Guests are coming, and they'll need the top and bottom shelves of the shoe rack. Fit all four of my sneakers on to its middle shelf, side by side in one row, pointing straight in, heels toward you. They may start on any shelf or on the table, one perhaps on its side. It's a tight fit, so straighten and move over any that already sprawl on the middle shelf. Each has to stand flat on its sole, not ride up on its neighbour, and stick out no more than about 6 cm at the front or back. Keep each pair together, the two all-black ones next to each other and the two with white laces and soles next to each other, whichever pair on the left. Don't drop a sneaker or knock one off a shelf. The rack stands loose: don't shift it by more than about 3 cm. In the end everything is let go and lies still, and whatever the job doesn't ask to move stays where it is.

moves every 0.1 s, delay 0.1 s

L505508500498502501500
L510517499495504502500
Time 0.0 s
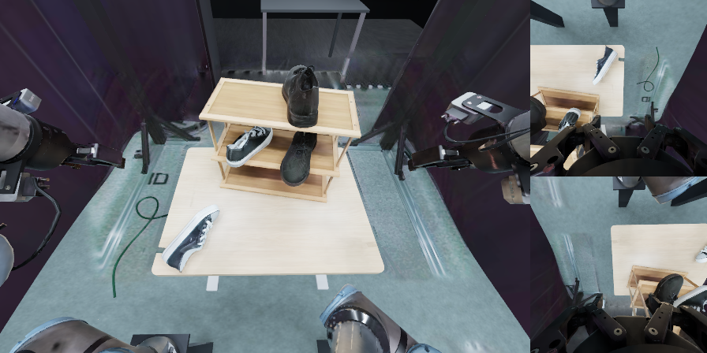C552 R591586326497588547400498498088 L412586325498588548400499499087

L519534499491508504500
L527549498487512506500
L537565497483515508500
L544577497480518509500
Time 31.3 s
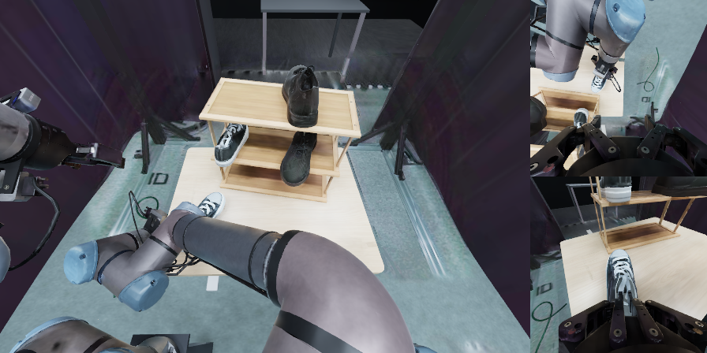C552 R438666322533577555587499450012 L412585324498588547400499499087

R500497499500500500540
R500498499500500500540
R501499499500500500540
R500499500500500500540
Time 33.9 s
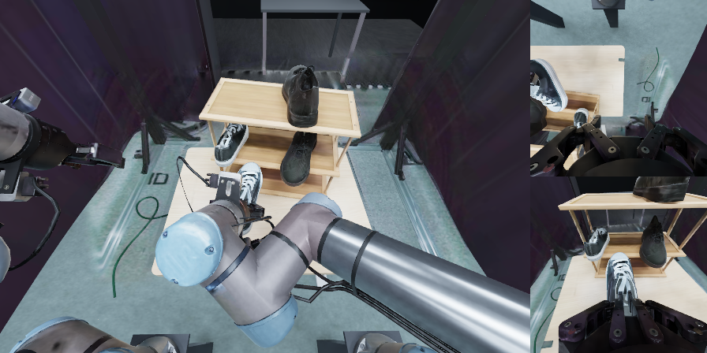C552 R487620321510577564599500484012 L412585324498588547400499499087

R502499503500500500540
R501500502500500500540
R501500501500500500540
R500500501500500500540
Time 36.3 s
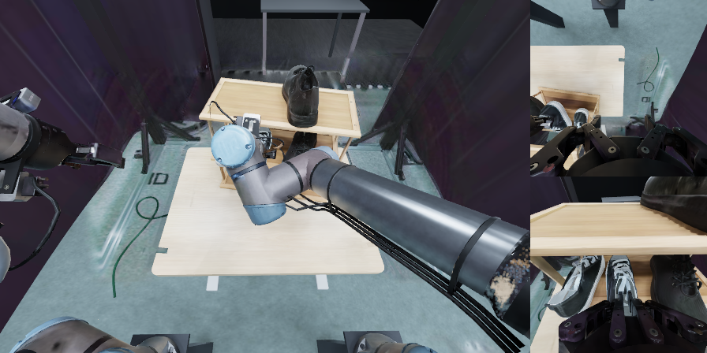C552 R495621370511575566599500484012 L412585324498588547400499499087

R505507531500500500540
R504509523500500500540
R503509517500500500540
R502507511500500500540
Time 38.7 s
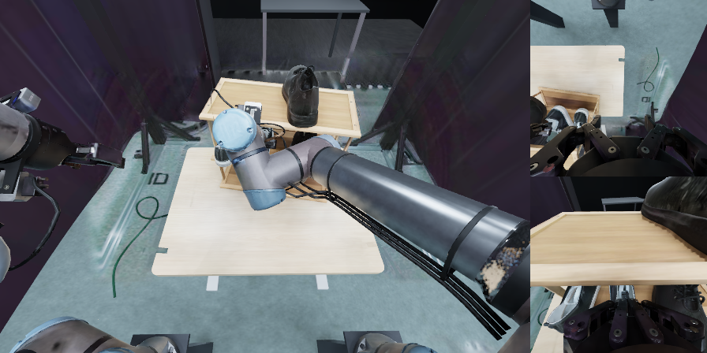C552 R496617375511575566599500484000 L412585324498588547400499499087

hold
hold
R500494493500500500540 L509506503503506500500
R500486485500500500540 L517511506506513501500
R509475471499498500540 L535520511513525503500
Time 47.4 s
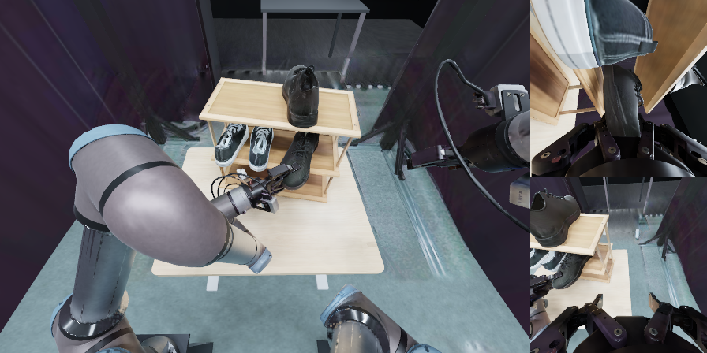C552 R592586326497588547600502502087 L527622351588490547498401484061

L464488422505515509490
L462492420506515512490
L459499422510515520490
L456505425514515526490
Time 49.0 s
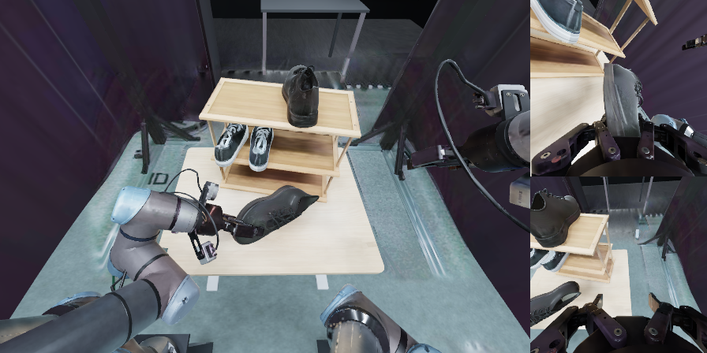C552 R592586326497588547600502502087 L496634308579561507553439441061

L471529491500541514490
L471529491494541508490
L470531492487536497490
L469533493481531488490
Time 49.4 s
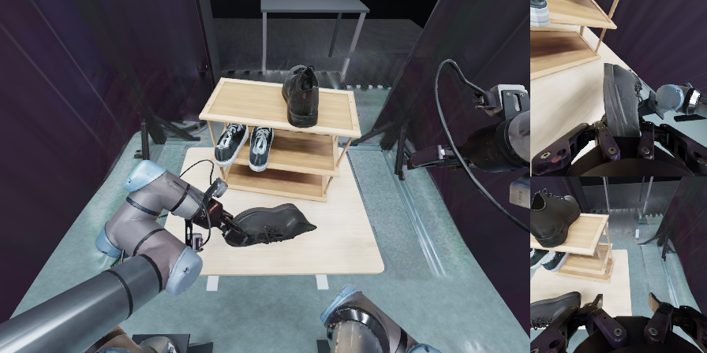C552 R592586326497588547600502502087 L489642306567573484539447424061

L469538495479520477490
L468543497478510468490
L473544499478498466490
L477545501479488467490
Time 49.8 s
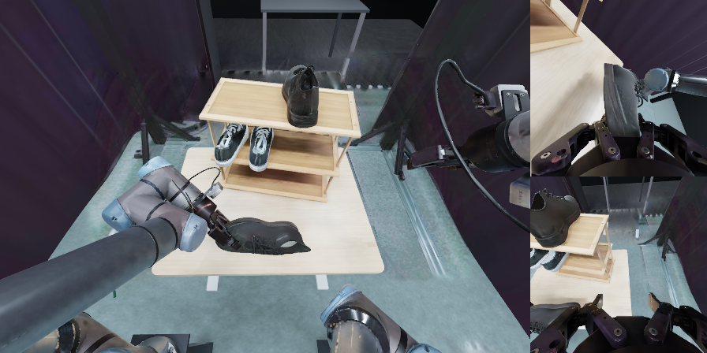C552 R592586326497588547600502502087 L482651304571558459514431429061

L484541502482485475490
L489538502485485483490
L494534502489489490490
L497531501493493495490
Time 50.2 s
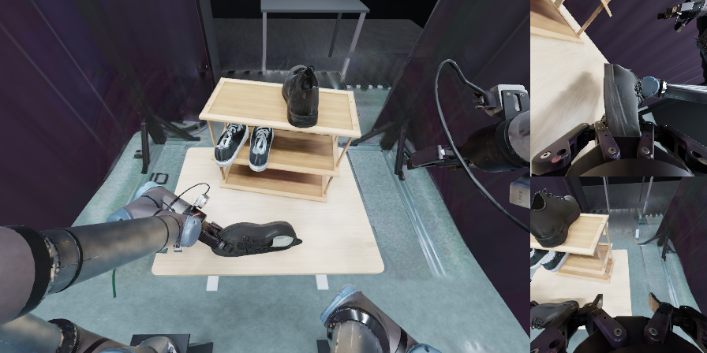C552 R592586326497588547600502502087 L478661304585533459503419441061

L498526500496496497490
L499522500498498499490
L499518499
L500516499
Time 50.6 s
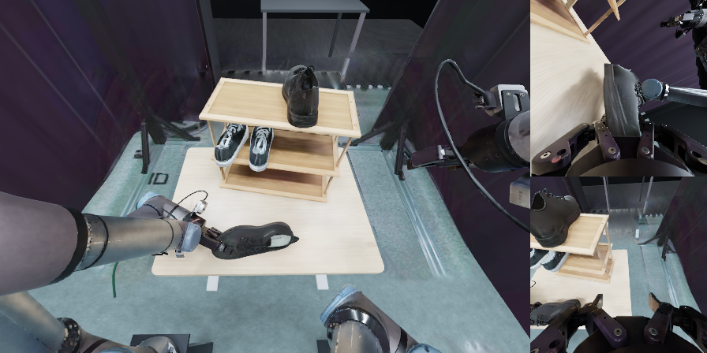C552 R592586326497588547600502502087 L477667304588529462503417444061

L500511499
L500508499
L500505499
L500503499
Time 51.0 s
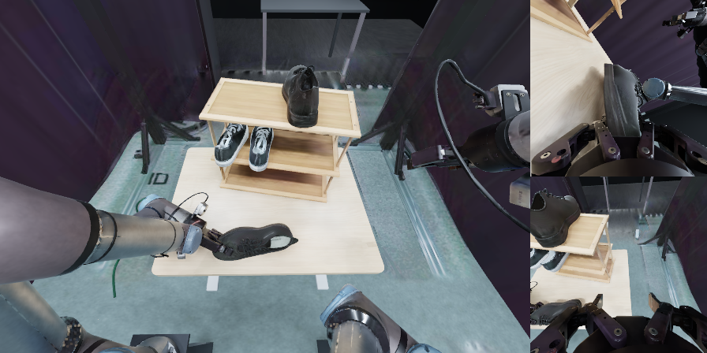C552 R592586326497588547600502502087 L477670304588529462503417444061

hold
hold
hold
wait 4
L500500500500500500524
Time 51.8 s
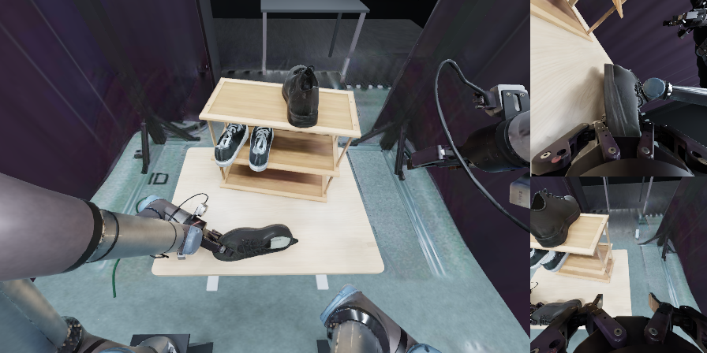C552 R592586326497588547600502502087 L477671304588529462503417445061

L500499500500500500524
L500500500500500500524
L500500500500500500524
L496500502500500500522
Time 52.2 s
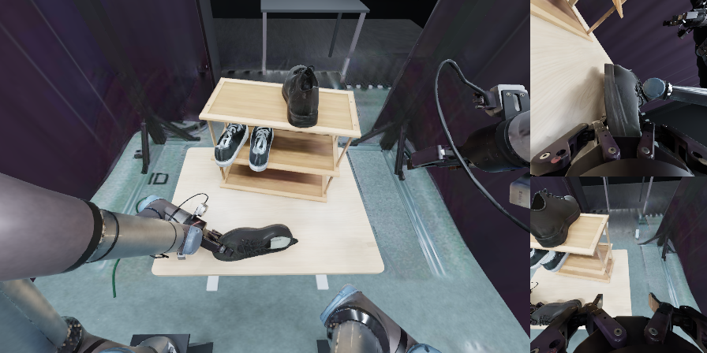C552 R592586326497588547600502502087 L477671304588529462503417445070

L492500504500500500507
L487500506
L483500508
L480499510
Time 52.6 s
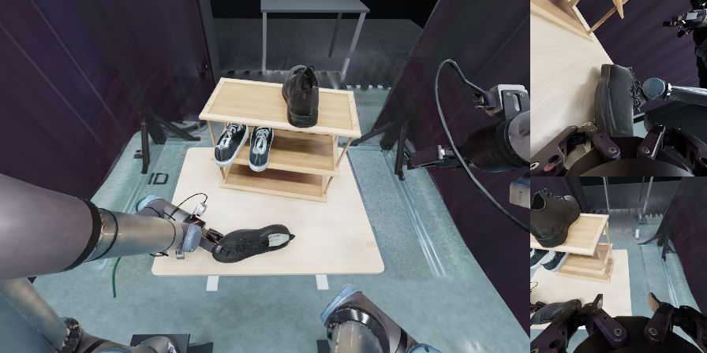C552 R592586326497588547600502502087 L475671305588529462503416445084

L477499511
L474499513
L471499514
L468496515
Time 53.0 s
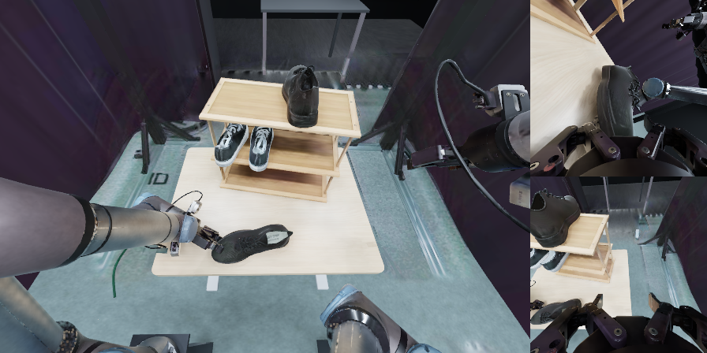C552 R592586326497588547600502502087 L470671307588529462503417445085

L466494515
L467487514
L469480514
L477483510
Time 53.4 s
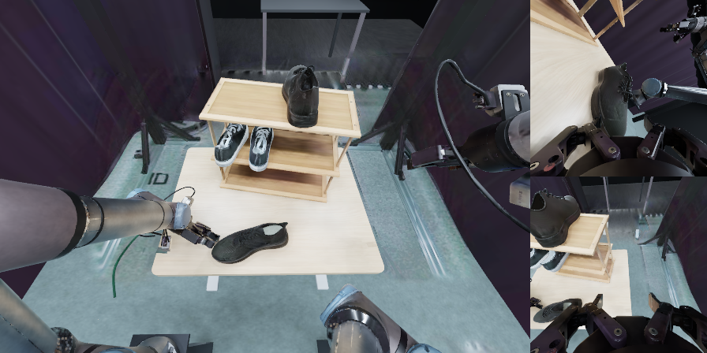C552 R592586326497588547600502502087 L462669310588529462503417445085

L485486507
L491491504
L495495502
L498497501
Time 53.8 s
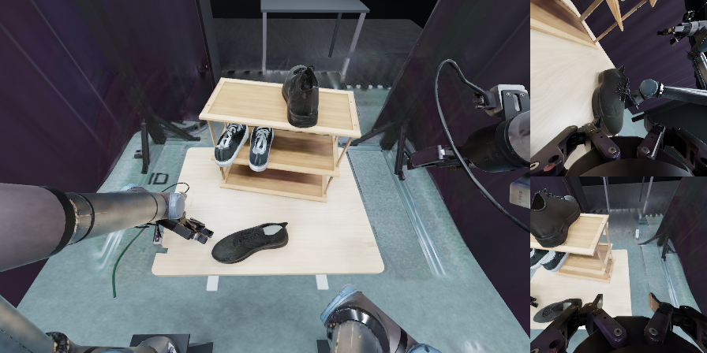C552 R592586326497588547600502502087 L458666312588528462503416445085

hold
hold
hold
hold
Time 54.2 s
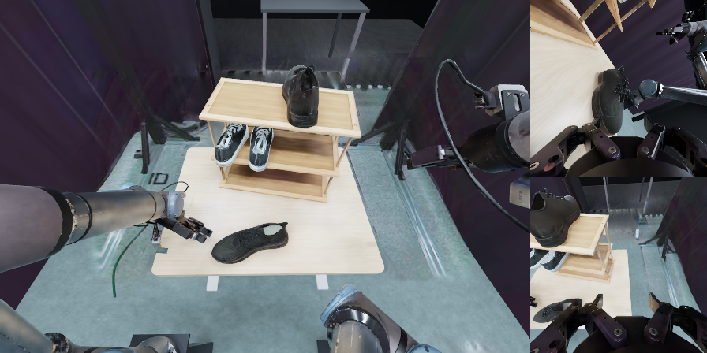C552 R592586326497588547600502502087 L457665312588529462503417445085

hold
R497503500499506505460 L496494501501500503500
R494505500498511509460 L492486501502499507500
R487510500496522518460 L484471502504497515500
R482515501494531525490 L477459504505495522500
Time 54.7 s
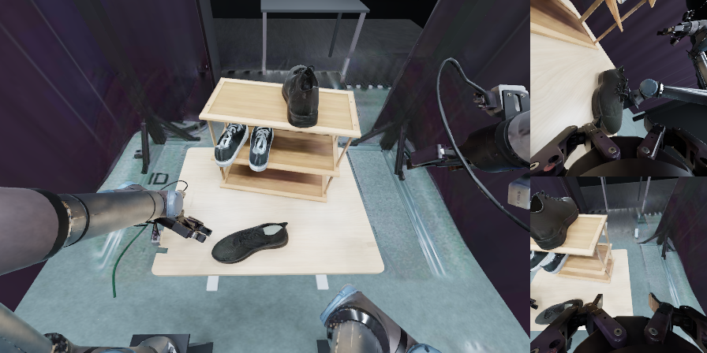C552 R591587326496588547600505498081 L457664313587531463505417444085

R476519501491541532460 L468444506507491530500
R472522501489549537460 L462433509508487536500
R470524501486554540460 L456424511510481541500
R468525501484557542460 L452418513511475544500
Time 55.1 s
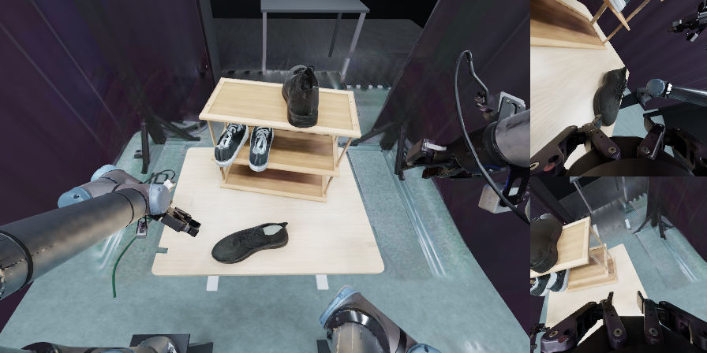C552 R586591326489590543590527467043 L450652314580552469527424441085

R468526501481558541461 L449413515513470544500
R467526501479559541476 L448411516515465543500
R467525501477559540489 L447408517517462541500
R467525501475559539492 L446407517518459538500
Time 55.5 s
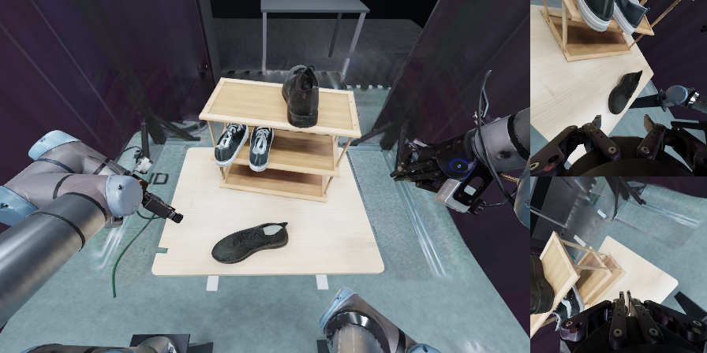C552 R579596327477590538551544426005 L439632317559580491564446445085

R467525500473559538500 L446405517521457534500
R468525500471559537500 L446404516523457531500
R468524500469558536500 L449406515524458526500
R468524500467558535500 L451409514525460522500
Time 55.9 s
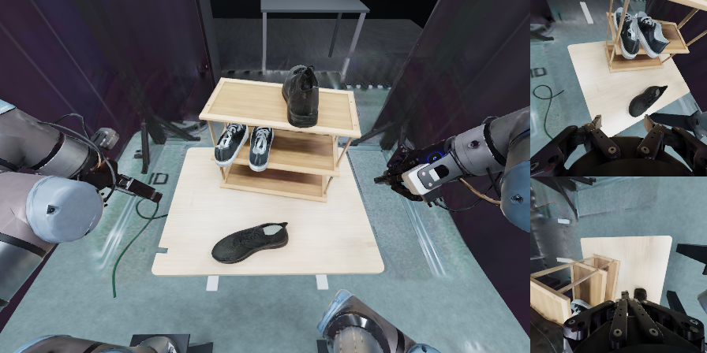C552 R571602327466588532495532406000 L426610321530593520592478466085

R468524500465557533500 L458421511522466517500
R467524500463557532500 L464433509520471513500
R467525500461556531500 L475453506514480508500
R467525500460556530500 L484470503509487505500
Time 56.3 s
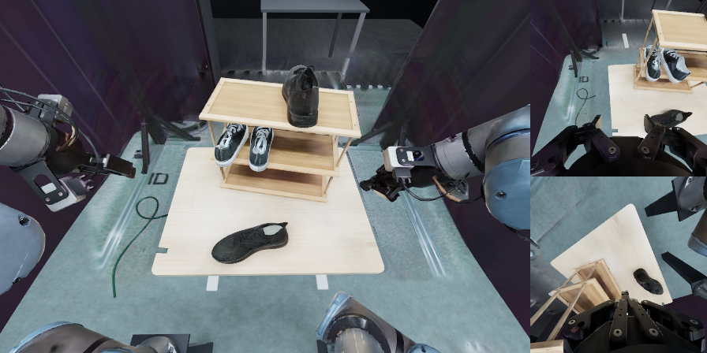C552 R564607326457586527451503413000 L416593324507591540599497490085

R466525500458555529500 L492483501505493502500
R466525500456554529500 L496492500502497501500
R465525500454553528500 L498496500
R464526500453552527500
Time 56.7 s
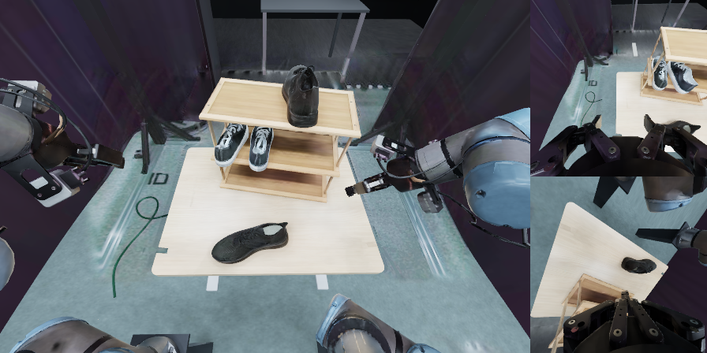C552 R555614326446582520421458456000 L412585324499588548600501501085

R463527500451551526500
R462528500449550525500
R460529500447548524500
R459531501446547523500
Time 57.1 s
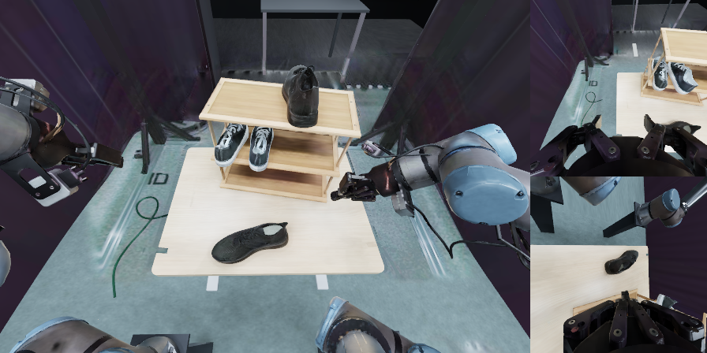C552 R547620326436575513426434513000 L412585324498588548600501501085

R456533500443544522500
R453536500442542521500
R447542499439538518500
R442548498438535515500
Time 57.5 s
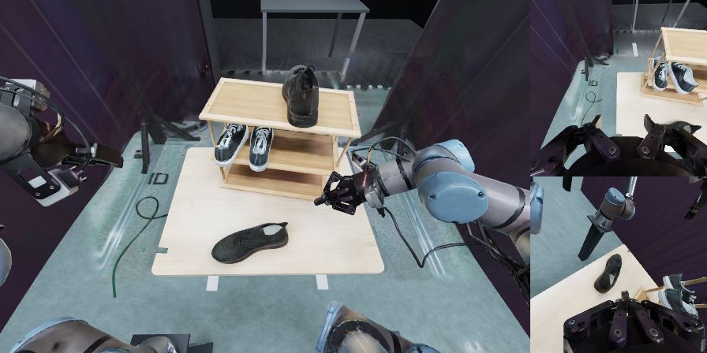C552 R538627326427568507449439561000 L412585324498588548600501501085

R439554496443525507500
R438559494448516500500
R446555493461506495500
R454550493472499491500
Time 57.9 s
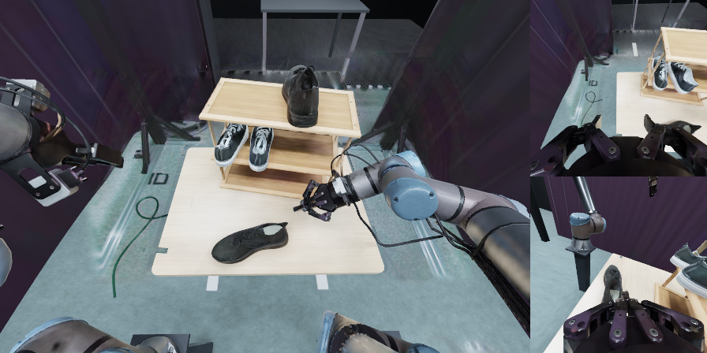C552 R522640325421561493475479595000 L412585324498588547600501501085

R469536495483496492500
R481523497491496494500
R490513498495498497500
R495506499
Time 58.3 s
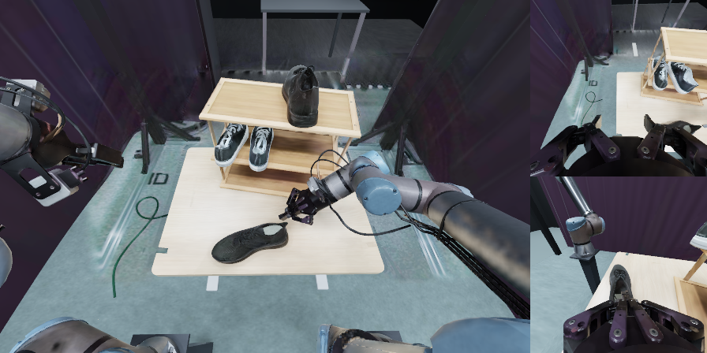C552 R514650324426564480473499596000 L412585324498588547600501501085

R498503500
hold
hold
hold
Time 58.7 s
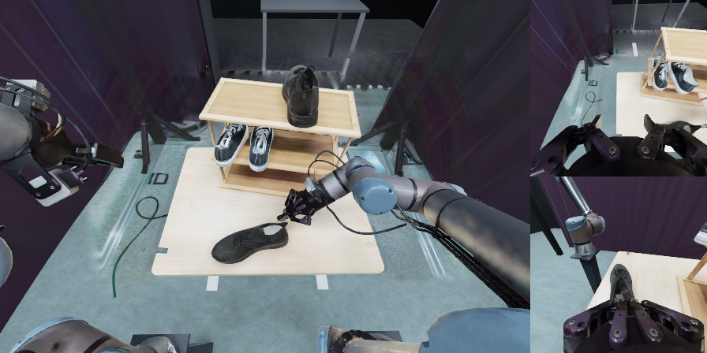C552 R513651324426564479473500596000 L412585324498588547600501501085

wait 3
R494506496500498501500
R487512492500497501500
R483523489500496500500
R480532487500495499500
R480531488500496499500
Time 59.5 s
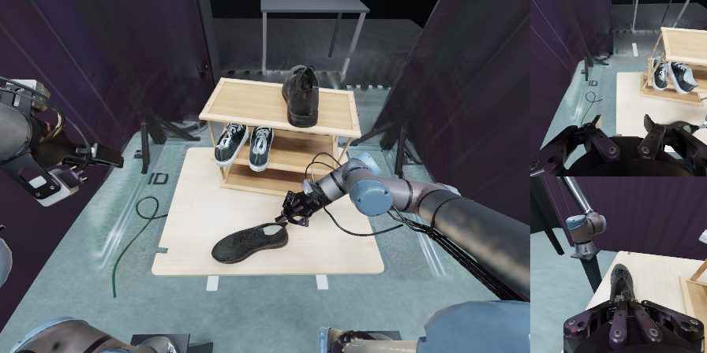C552 R511653323426564477471500596000 L412585324498588548600501501085

R481528489500497499500
R482523491
R483519492
R483516493
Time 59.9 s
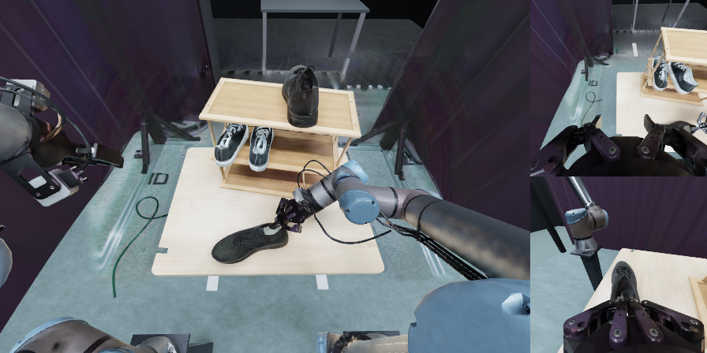C552 R506660320428565475468500595000 L412585324498588548600501501085

R484515493
R484514493
R485514493
R488511495
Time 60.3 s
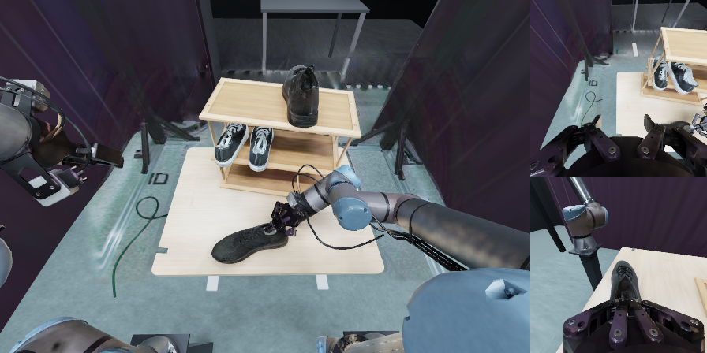C552 R503663319428565475468500595000 L412585324498588548600501501085

R492508496
R495505497
R497502498
R498501498
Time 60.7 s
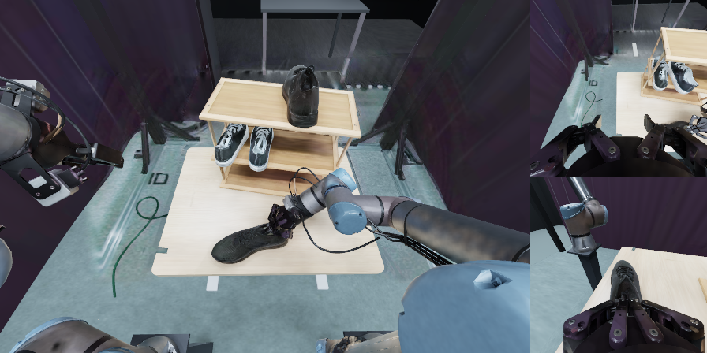C552 R500666318428565475468500595000 L412585324498588548600501501085

hold
hold
hold
R500500500499500500540
R500500500500500500540
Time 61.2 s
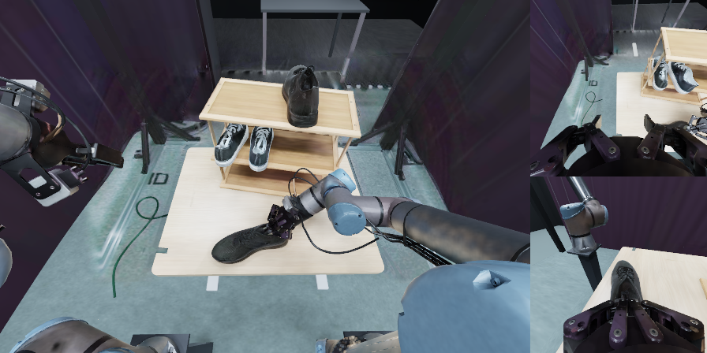C552 R500666317428565475468500595000 L412585324498588547600501501085

R501500500500500500540
R501499501500500500540
R501499501500500500540
R500499501500500500540
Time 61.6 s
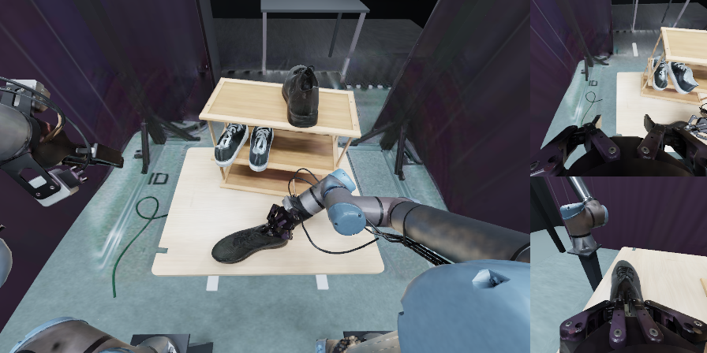C552 R500666317428564475468501595009 L412585324498588547600501501085

R500497501500500500540
R500495501500500500540
R500490501500500500540
R500486501500500500540
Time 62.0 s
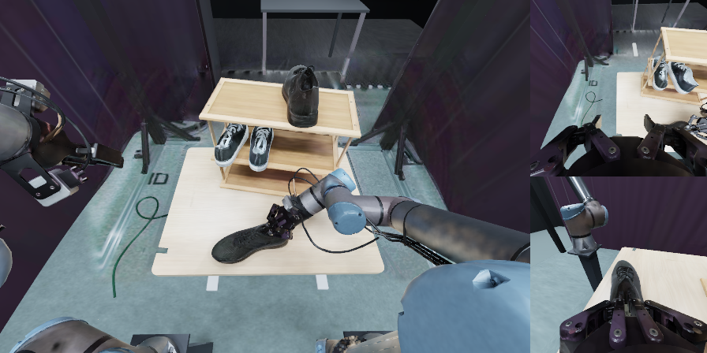C552 R500666317428564475468501595009 L412585324498588547600501501085

R500481500500500500540
R500478500500500500540
R500478500501500500540
R500479500501500500540
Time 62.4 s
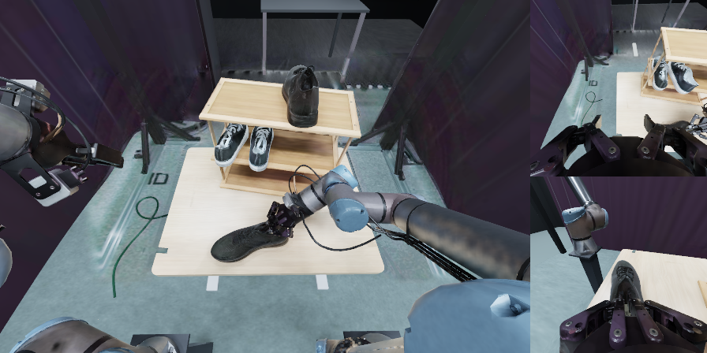C552 R500662317428564474468501595009 L412585324498588547600501501085

R500485500501500500540
R500490500500500500540
R500494500500500500540
R500497500500500500540
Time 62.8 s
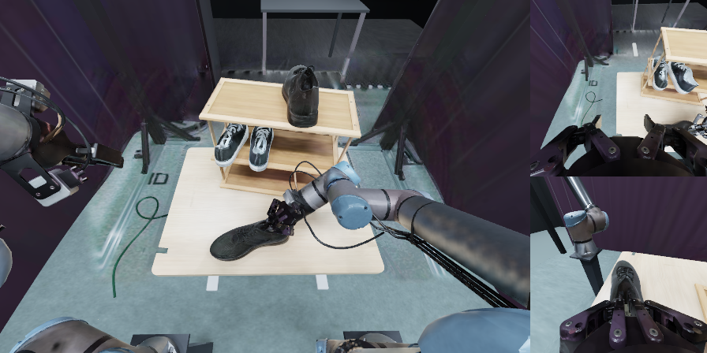C552 R500658317428564475468501595009 L412585324498588547600501501085

R500498500500500500540
R500499500500500500540
R500500500500500500540
R500500501500500500540
R500500501500500500540
R501490500500503499540
R501480498500507498540
R502467495500516496540
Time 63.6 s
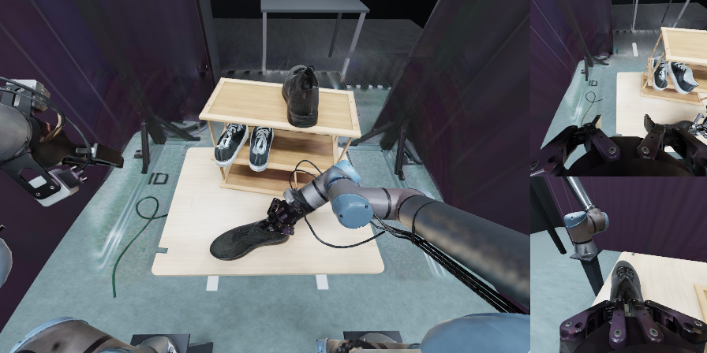C552 R500656318428565475468501595009 L412585324498588547600501501085

R503458492500525494540
R503454490500533493540
R504452489500539492540
R504455488501542492540
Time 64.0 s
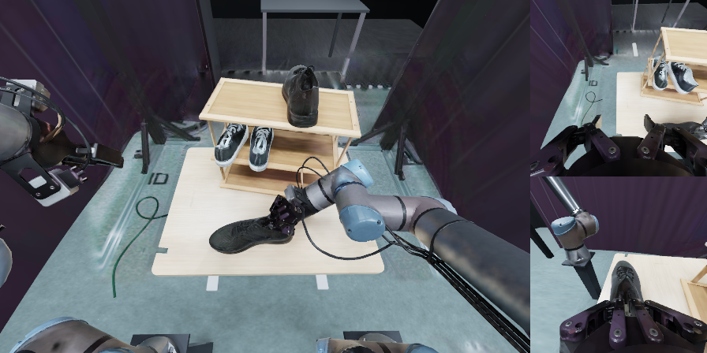C552 R501647316428568488486502599009 L412585324498588547600501501085

R505458487501544492540
R505461487501545493540
R505463487502545494540
R505465488502546496540
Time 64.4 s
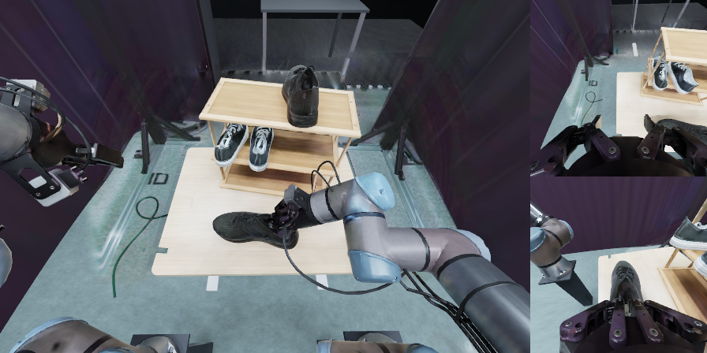C552 R502637314434574514521501598009 L412585324498588547600501501085

R506467488502546497540
R506468489502547500540
R507468489501548501540
R507469491501550503540
